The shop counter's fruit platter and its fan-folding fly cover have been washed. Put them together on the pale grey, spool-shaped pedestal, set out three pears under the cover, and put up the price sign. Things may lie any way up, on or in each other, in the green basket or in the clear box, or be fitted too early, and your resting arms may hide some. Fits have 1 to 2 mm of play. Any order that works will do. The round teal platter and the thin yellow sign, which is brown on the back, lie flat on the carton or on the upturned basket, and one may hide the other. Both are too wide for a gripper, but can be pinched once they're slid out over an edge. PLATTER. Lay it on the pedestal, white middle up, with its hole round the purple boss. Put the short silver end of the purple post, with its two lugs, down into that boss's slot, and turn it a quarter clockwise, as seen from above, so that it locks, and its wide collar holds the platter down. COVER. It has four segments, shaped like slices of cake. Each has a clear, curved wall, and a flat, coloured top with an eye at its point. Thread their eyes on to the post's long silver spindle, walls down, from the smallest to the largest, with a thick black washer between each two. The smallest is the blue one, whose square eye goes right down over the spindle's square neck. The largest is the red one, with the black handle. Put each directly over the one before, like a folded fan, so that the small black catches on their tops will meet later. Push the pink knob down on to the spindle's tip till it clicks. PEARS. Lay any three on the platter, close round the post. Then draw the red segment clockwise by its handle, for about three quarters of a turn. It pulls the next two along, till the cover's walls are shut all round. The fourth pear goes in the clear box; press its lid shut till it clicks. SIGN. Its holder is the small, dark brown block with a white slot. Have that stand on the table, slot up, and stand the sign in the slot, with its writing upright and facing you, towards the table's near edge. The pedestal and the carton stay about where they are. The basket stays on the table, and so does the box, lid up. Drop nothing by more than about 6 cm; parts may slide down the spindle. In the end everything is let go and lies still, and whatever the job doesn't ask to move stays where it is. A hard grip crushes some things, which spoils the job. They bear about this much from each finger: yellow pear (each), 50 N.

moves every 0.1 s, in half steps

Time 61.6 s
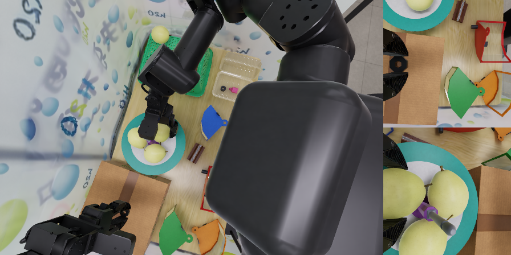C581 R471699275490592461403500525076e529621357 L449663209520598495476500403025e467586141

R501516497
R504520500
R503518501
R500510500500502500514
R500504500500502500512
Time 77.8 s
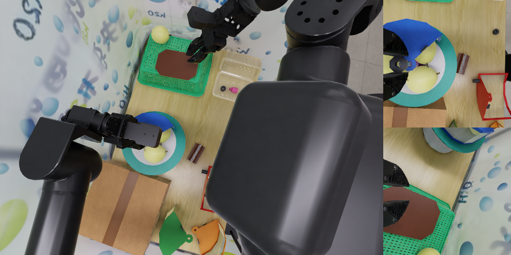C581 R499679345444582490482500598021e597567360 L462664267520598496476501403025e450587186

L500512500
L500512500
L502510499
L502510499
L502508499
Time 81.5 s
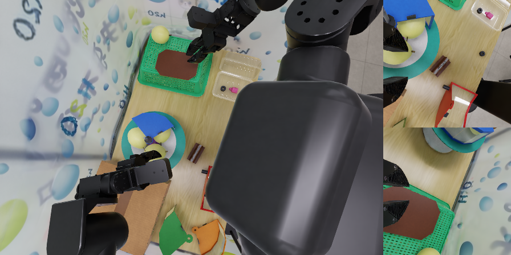C581 R499679345444582490482500598021e597567360 L476669243533593517527508404039e463591149

L578568396503450490500
L583568396500452494495
L585568396498454494500
L587566395496456495500
L587564395494456496500
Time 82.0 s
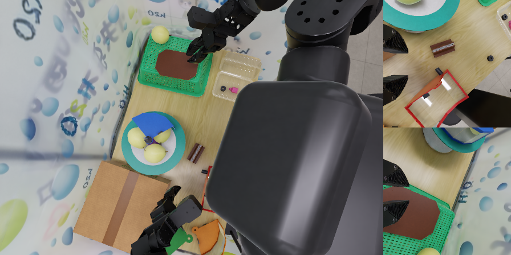C581 R499679345444582490482500598021e597567360 L493686217523592530565508424034e493590122

L589560396491458499495
L590560393490460502495
L595556394488462502495
L595556389484462502500
L595550389482462504500e526460496
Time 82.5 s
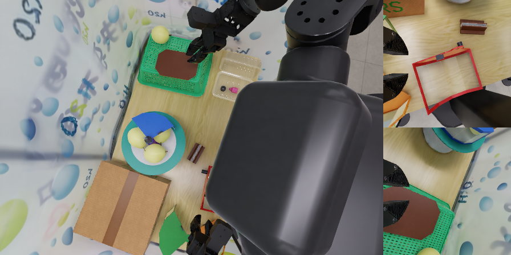C581 R499679345444582490482500598021e597567360 L512700190505596527587509452029e516580114

L596550385481464507500e506476500
L598546384478468508500
L596542385475470507500
L577530415481480505500
L553522437485488506500
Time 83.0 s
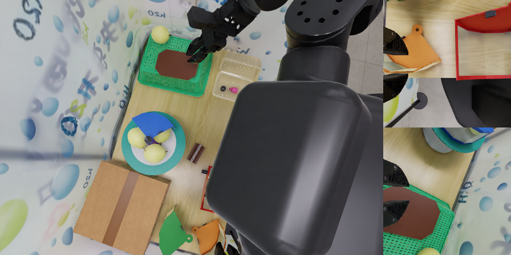C581 R499679345444582490482500598021e597567360 L530709166491599511596511474029e515581114

L526512471493494503500
L511504489
hold
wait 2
L499510498
L496520500501500502500
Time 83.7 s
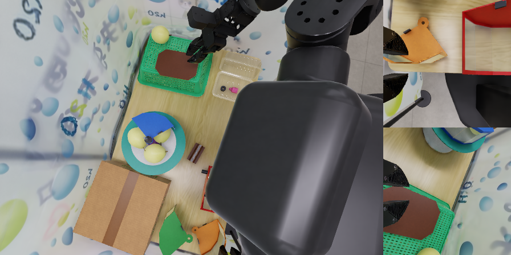C581 R499679345444582490482500598021e597567360 L533712162490599507597512477029e512586115

L494532502
L495538504501500502500
L493536505
L493532503
L493524503
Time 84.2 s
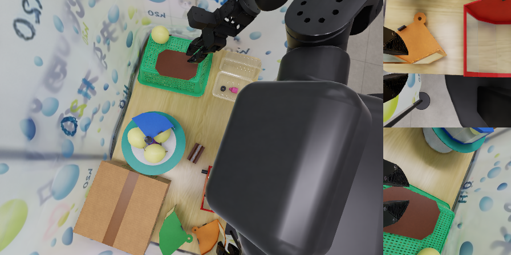C581 R499679345444582490482500598021e597567360 L532720163489599507597512477029e505595118

L494518502
L500510500500500500471
L498504501501500502471
L501500502500500500481
hold
